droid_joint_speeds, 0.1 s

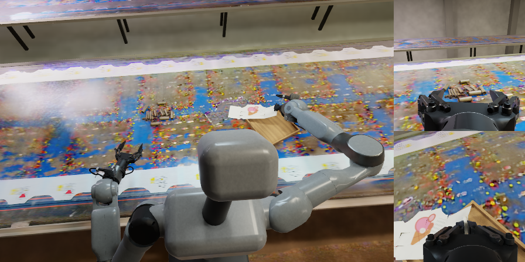R joints 60 24 -112 88 133 -20 27, 649 -464 115, 65 -8 -76, -26 -96 -12, 9. L joints 99 -57 -74 -134 -42 34 20, 417 344 214, 94 -23 -25, -24 -97 0, 89. Camera -156 43 1164, 54 -2 -84, -7 -100 -2

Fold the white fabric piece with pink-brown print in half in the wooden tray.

[0.04, -0.14, -0.02, 0.12, 0.01, 0.09, 0.12, 1.00, 0.00, 0.00, 0.00, 0.00, 0.00, 0.00, 0.00, 0.00]
